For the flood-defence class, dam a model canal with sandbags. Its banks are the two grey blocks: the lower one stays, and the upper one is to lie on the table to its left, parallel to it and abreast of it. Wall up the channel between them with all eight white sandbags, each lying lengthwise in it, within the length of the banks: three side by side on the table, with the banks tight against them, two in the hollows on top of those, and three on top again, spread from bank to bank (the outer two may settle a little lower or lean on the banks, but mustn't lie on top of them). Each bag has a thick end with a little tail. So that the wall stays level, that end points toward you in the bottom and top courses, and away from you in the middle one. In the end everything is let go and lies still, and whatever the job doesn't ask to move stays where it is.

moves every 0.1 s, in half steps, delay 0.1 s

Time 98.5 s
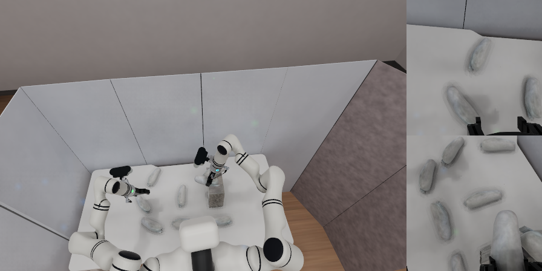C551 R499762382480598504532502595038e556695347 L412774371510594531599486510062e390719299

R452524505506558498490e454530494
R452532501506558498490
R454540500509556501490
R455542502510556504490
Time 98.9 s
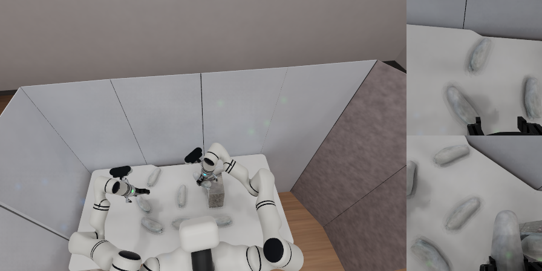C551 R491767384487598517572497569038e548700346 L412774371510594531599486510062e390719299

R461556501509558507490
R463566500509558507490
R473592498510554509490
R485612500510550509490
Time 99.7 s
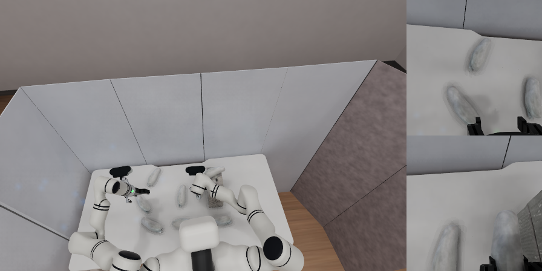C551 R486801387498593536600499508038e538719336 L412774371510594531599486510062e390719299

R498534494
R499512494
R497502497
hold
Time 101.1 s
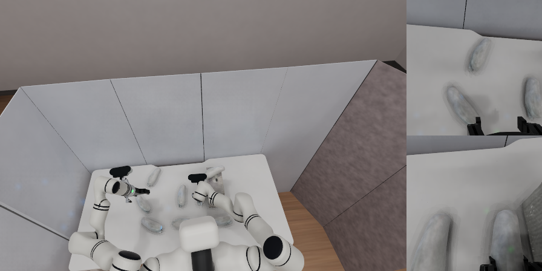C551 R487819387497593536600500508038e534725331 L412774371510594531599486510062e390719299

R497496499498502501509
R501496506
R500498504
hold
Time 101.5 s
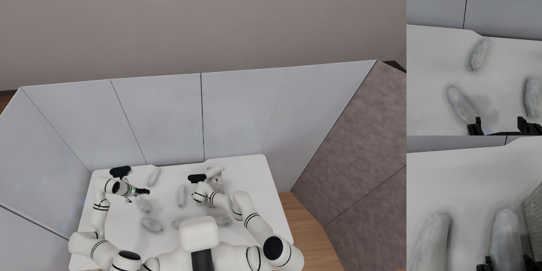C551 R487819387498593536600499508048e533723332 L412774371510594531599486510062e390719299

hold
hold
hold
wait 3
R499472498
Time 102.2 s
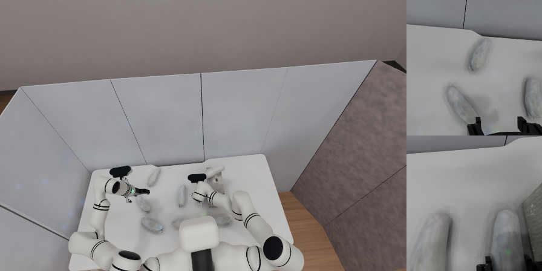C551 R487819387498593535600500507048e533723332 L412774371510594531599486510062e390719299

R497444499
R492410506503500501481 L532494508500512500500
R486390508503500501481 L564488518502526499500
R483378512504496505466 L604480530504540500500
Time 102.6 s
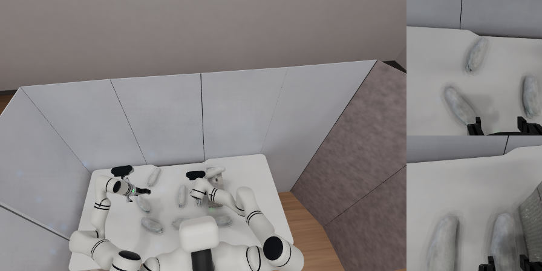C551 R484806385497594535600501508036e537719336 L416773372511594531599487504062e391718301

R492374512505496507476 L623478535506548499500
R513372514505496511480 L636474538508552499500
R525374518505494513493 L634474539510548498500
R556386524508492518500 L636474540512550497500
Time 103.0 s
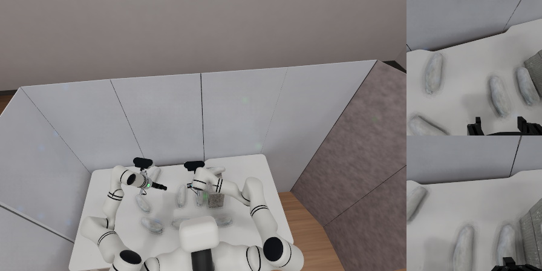C551 R482781385488593536599508512000e545710342 L439769379521593530595488470062e399716313

R575396527508488525500 L636476538513550499500
R610430529510488528500 L635474536513548499500
R629456532511488532500e679538435 L637474535514548498500
R643504529509492531500e666560395 L634474534516548497500
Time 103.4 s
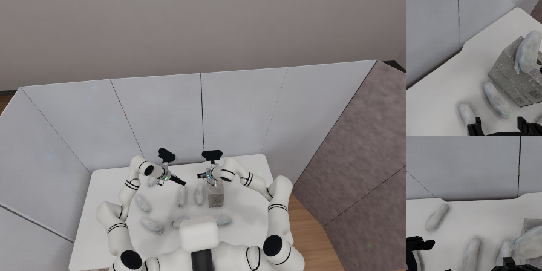C551 R494760389464585539592527527000e571709340 L466764386532590529577493437062e411712324

R640540523507494532500 L631476533516546497500
R623578513505496526500 L604480525512534497500
R608598515503500523500 L579486517508524499500
R568604502498502516500 L541494509504512500500
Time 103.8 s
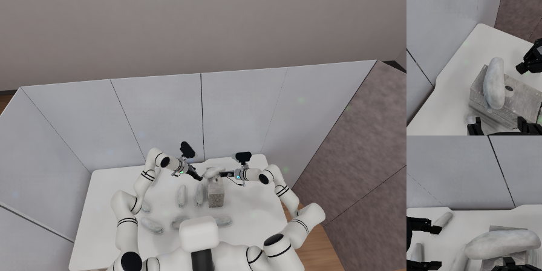C551 R518768394443572541582542540000e595720319 L488759393542587527556499417062e423707331

R540600502496506510500 L516498502
R511570495498500505500
R504546494
R498520496
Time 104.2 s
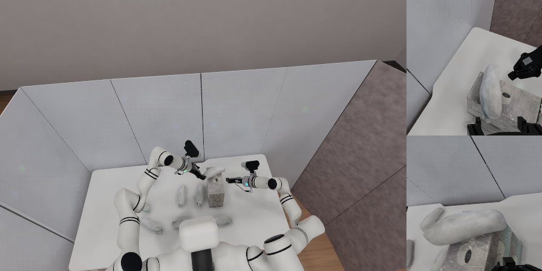C551 R525784395440568541579547539000e594728311 L492759393543586527553501415062e426706332

R501510497
R501504497
hold
hold
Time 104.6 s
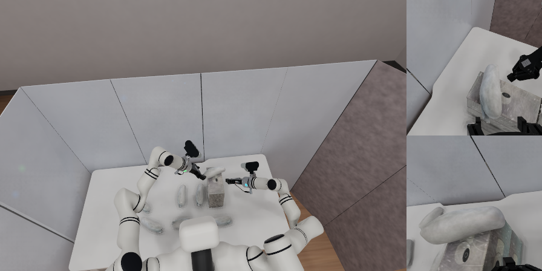C551 R525786395439568541579547539000e593729311 L492759393543586527553500415062e427706332

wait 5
L521518513500502500500
L540536527500504500500
L552552530500504500500
L555560533500504500500
L542554521
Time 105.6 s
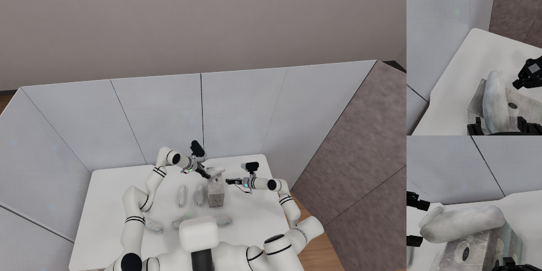C551 R525786395439568541579547539000e593729311 L499767399543586526550502413062e435705333

L531540511
L518520506497498499460
L508504499497498499460
L503496501499500498460
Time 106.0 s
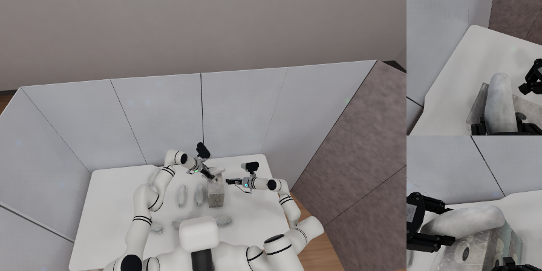C551 R525786395439568541579547539000e593729311 L504774402543587525550501413045e444704333

L500498500499500498461
L500498500500500500461
L500498500500500500462
hold
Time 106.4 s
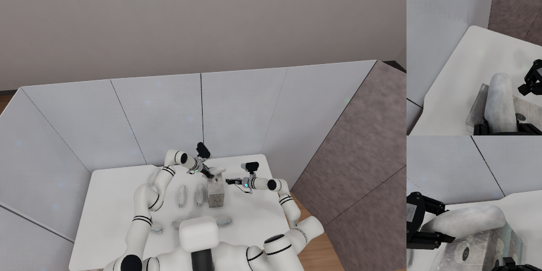C551 R525786395439568541579547539000e593729311 L504774401543587525549500413039e444704334

L497468499500496500490
L495438498500494500490
L468440492497472503490
L443458479492448508490
L434494472495444509490
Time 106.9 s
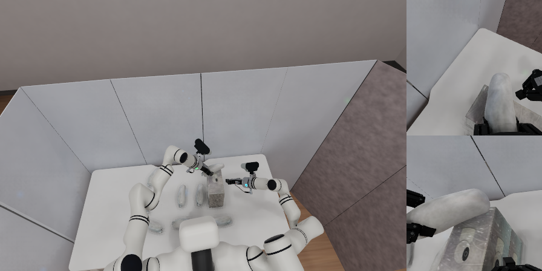C551 R525786395439568541579547539000e593729311 L501765399537588529564498423039e439704334

L434518474498444510490
L432546468499442507490
L440558467502442504490
L439582463505442502490
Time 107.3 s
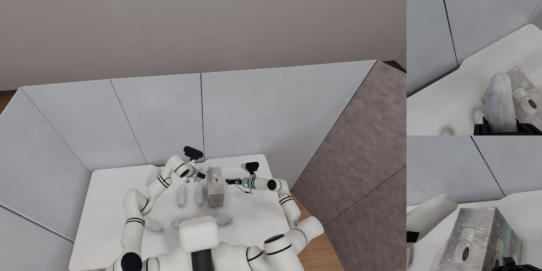C551 R525786395439568541579547539000e593729311 L487769394517590540592501460039e432712330

L441594464506444499490
L452612464506454498490
L460618472506460499490
L477614477504474498490
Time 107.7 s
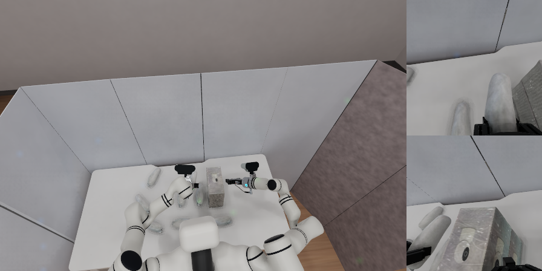C551 R525786395439568541579547539000e593729311 L476789389500587549600502498039e431726322

L487604484501486497490
L492572491499492498490e496512486
L493546494e494498502
L495516504
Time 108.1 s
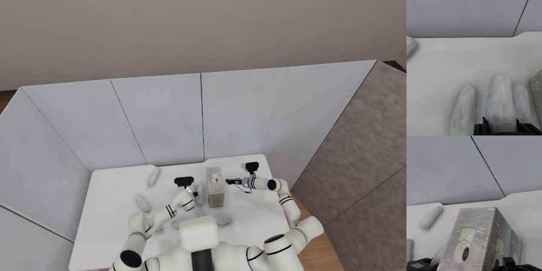C551 R525786395439568541579547539000e593729311 L474807386496587549600500508039e432734315

L493504503
L496500502
L496500502
L496498502
L496498502
L496500502
L496500502
L496498502
L496498502
L496500502
L496500502
L496498502
L496516502
L496536500
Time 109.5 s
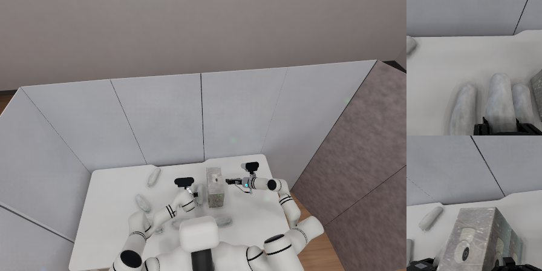C551 R525786395439568541579547539000e593729311 L473809386496587550600501508039e432734315

L498544494
L498542494
L498536496e501494506
L497532497e498490512
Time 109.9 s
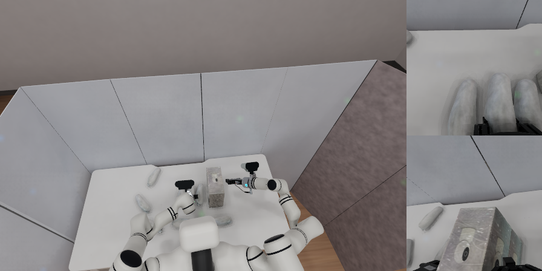C551 R525786395439568541579547539000e593729311 L473817386496587550600500508039e434735314

L495512504503500501514
L495500504503500501511
L496498502500500500509
Le495492509
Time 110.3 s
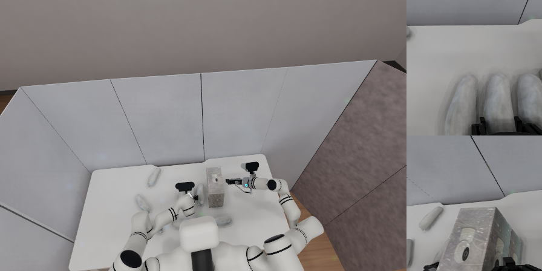C551 R525786395439568541579547539000e593729311 L473820386496586550600501508049e434734315

hold
L498496505
hold
hold
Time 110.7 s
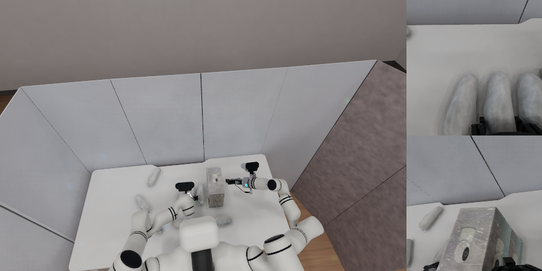C551 R525786395439568541579547539000e593729311 L473820386496587550600501508049e433733316

hold
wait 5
L502470499
L502440499501504502500
L514434507498530510486
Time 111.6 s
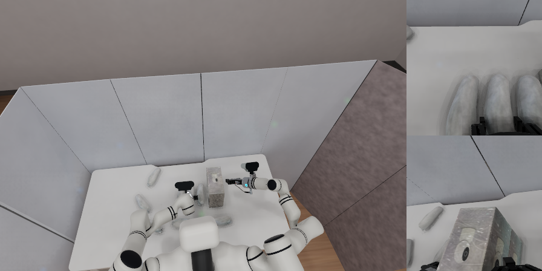C551 R525786395439568541579547539000e593729311 L473816386496587550600501508049e432731317

L522442510493550518486
L527446517493556518475
L529450516494560518482
L529456518496560517478
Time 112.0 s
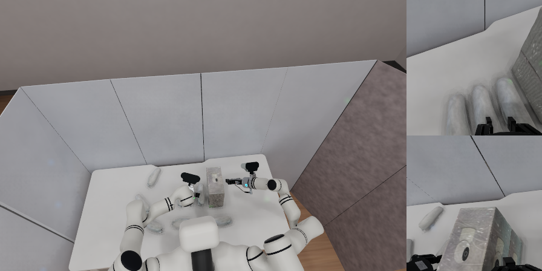C551 R525786395439568541579547539000e593729311 L478805387503589545595512470025e429723324

L529458516499560518486
L526460515501560517487
L526462515500562515494
L524464516502562514500
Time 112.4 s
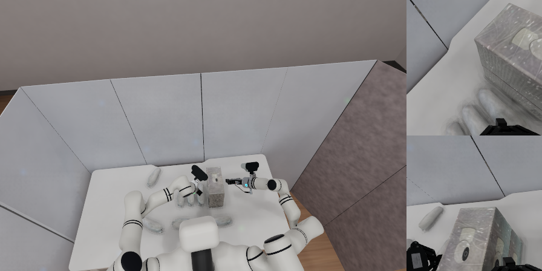C551 R525786395439568541579547539000e593729311 L485797389512591540568522430000e429713330

L527464517503560512500
L526466515503558512500
L526466515505556511500
L523474512505544507500
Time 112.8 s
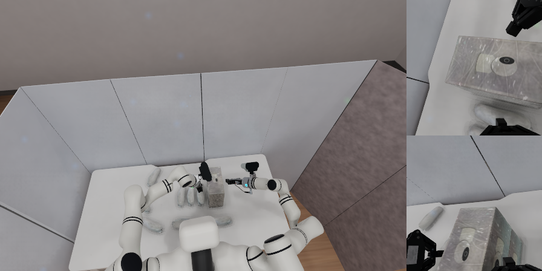C551 R525786395439568541579547539000e593729311 L491790391520592534526529408000e430706333

L515480511504530505500
L506492504502514504500
L501496502
hold
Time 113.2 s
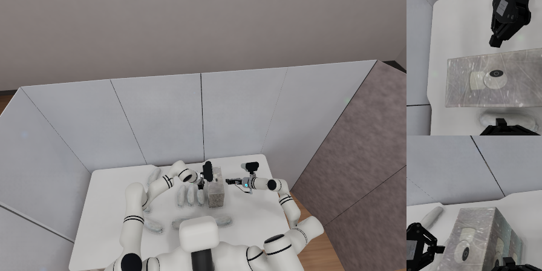C551 R525786395439568541579547539000e593729311 L493786393524592532508531405000e432703334

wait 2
R492500501 L506502499
R485500500 L515502500
R478498499 L523502499
R476498499 L523502499
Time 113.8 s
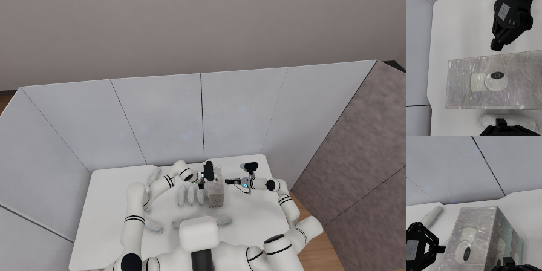C551 R524786395440569541579547538000e593729311 L495786393523592532508531405000e434703334

R480498500 L521502498
R485496500 L516502497
R487498501 L515500500
R487498499 L515500500
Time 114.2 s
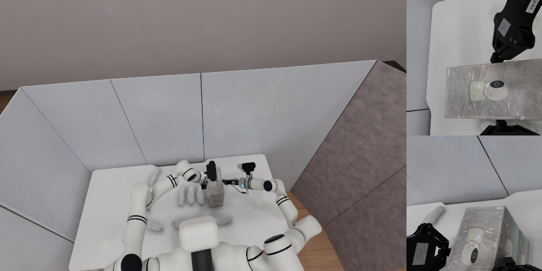C551 R521786394440569541579547538000e592730312 L498786393523592532508531405000e437703334

R484498498 L519500498
R480496498 L523500497
R479482496 L523486497
R479466496 L520472496
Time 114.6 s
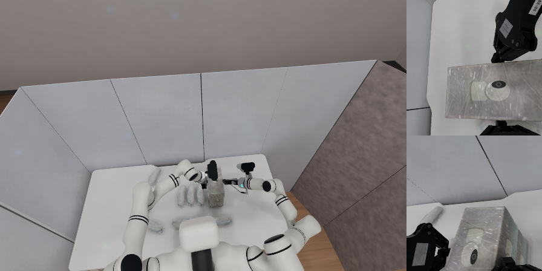C551 R521786395441569542581546537000e592730312 L498787393521592532508531405000e439702334

R456456495502496504500 L498460494501502493500
R433454496 L475458493501502493500
R407464492502494506500 L449474491499502494500
R396476490502494506500 L438486492499502494500
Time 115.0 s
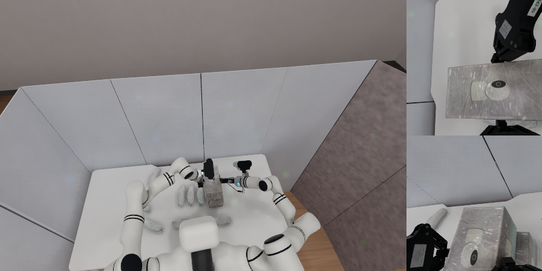C551 R514781394442570541581546536000e590729314 L491781393521592532507531405000e432700334

R389484489502496506500 L431494490
R389484489504496505500 L429496491
R388486487504494505500 L428500489
R388488487502494506500e427524518 L431502490
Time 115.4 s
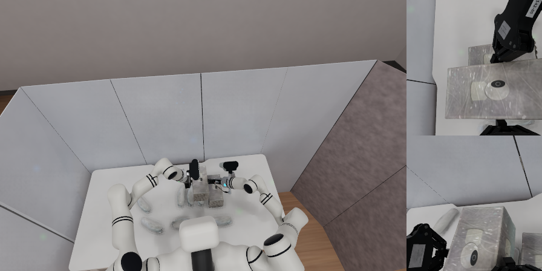C551 R497781393442570542581546536000e581732319 L474780391521592532507531405000e416700330

R388492487501496506500e422522516 L431504490
R387494485501498506500 L431504490
R389496484502496504500 L431506492
R390496486502496504500 L431508492
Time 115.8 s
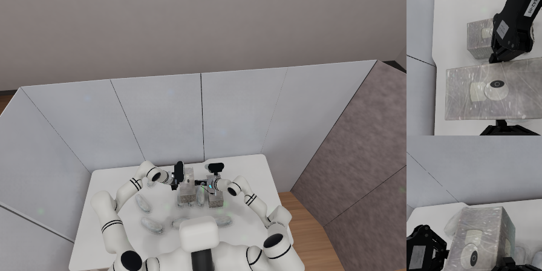C551 R479783391442570542581546536000e568735322 L456782389521593532507531405000e404701324

R392502485502496506500 L433512491
R393506484502496506500 L435516491
R397518483501496506500e438486518 L440528491499498494500
R400526484501496506500e441480519 L443536494499498494500
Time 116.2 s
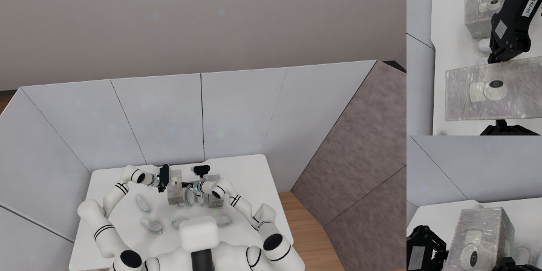C551 R462787390442570542581546536000e554736324 L438786388521593532506531405000e395702317

R421530492502496506500 L463548494501500493500
R436538492504496505500 L478556494501498493500
R457536490 L499550494499498494500
R469526489e480488509 L511540495498500494500
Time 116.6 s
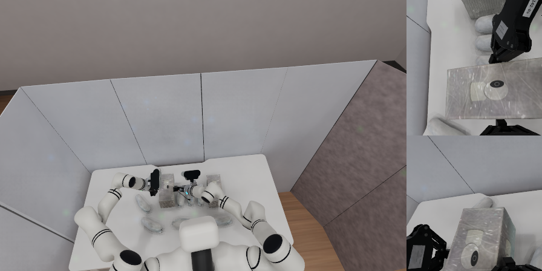C551 R450797389441569542581546537000e545734326 L427796387521592532507532405000e393707312

R478506494e493486514 L520520500
R483484505 L524504501501500493500
R482480503 L525498502502500495500
R481482497 L524498501
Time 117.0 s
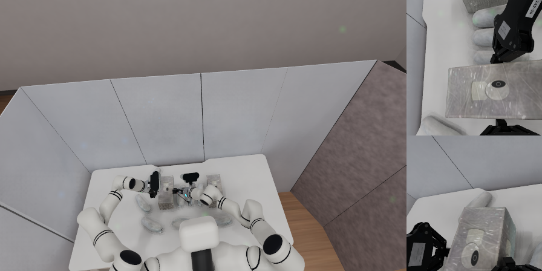C551 R450801388441570541581546537000e543733327 L426800387521592532507531405000e394710312

R481482497 L522496501
R481482497 L522496501500502496500
R481482497 L524496501499502494500
R481484497 L524496501501502493500
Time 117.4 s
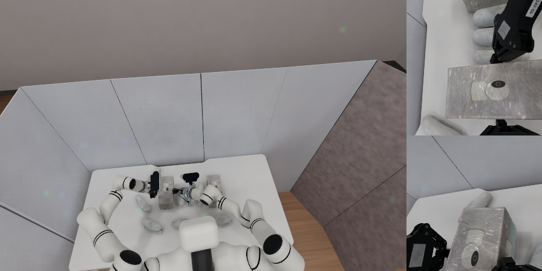C551 R449801388441570541581546537000e543733327 L426800386521592532507531405000e394710312

R481484497 L525496502502502495500
R481484497 L525496502
R481484497 L523496503
R481484497 L523496503
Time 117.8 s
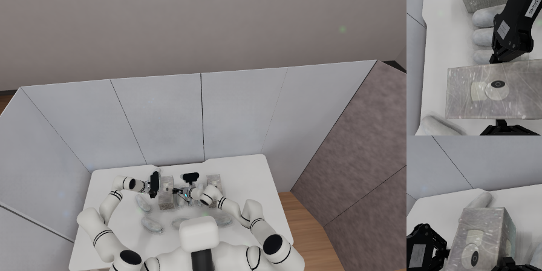C551 R449801388441570541581546537000e543733326 L426800386521592532507531405000e394710312

R481484497 L525496502
R484498498 L526512504
R487514499 L528530503500502496500
R497522497500500504500 L539540501500504496500
R507520497 L549540503500504496500
R517508499e528498510 L561524505499502494500
